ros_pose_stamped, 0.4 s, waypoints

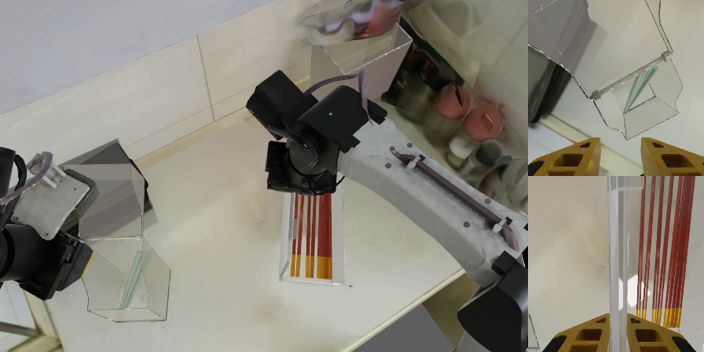R 335 -94 166, 19 8 -98, -25 -96 -13, 5. L 246 216 271, 27 -19 -95, -59 -80 0, 24. Camera 56 -1 806, 42 -7 -91, -17 -99 0
right_pose: {position: {x: 0.3354, y: -0.0940, z: 0.1655}, orientation: {x: -0.986, y: 0.129, z: -0.087, w: 0.054}}
right_gripper: {position: 0.0047}
left_pose: {position: {x: 0.2457, y: 0.2159, z: 0.2709}, orientation: {x: 0.937, y: -0.309, z: 0.158, w: 0.049}}
left_gripper: {position: 0.0244}

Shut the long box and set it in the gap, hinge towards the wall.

right_pose: {position: {x: 0.3509, y: -0.1123, z: 0.1741}, orientation: {x: -0.936, y: 0.316, z: -0.119, w: 0.100}}
right_gripper: {position: 0.0000}
left_pose: {position: {x: 0.2232, y: 0.2001, z: 0.2575}, orientation: {x: 0.857, y: -0.485, z: 0.143, w: 0.099}}
left_gripper: {position: 0.0239}
